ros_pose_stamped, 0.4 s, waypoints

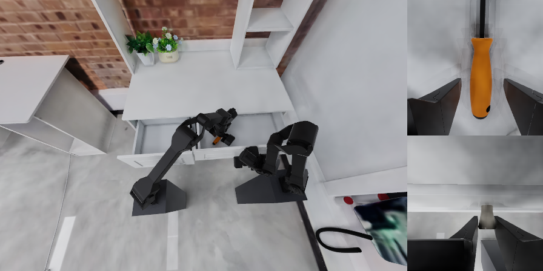R 175 -197 -118, 53 -1 -85, 0 -100 1, 15. L 320 -48 -129, -1 0 -100, -70 -71 1, 46. Camera -50 78 666, 45 -4 -89, -8 -100 0
right_pose: {position: {x: 0.1755, y: -0.1969, z: -0.1178}, orientation: {x: 0.961, y: 0.003, z: 0.278, w: 0.007}}
right_gripper: {position: 0.0146}
left_pose: {position: {x: 0.3205, y: -0.0477, z: -0.1293}, orientation: {x: 0.925, y: -0.380, z: -0.002, w: 0.003}}
left_gripper: {position: 0.0462}

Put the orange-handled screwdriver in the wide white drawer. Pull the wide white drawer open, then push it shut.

right_pose: {position: {x: 0.1742, y: -0.1988, z: -0.1186}, orientation: {x: 0.962, y: 0.004, z: 0.275, w: 0.009}}
right_gripper: {position: 0.0074}
left_pose: {position: {x: 0.3173, y: -0.0425, z: -0.0148}, orientation: {x: 0.926, y: -0.376, z: 0.020, w: 0.012}}
left_gripper: {position: 0.0461}
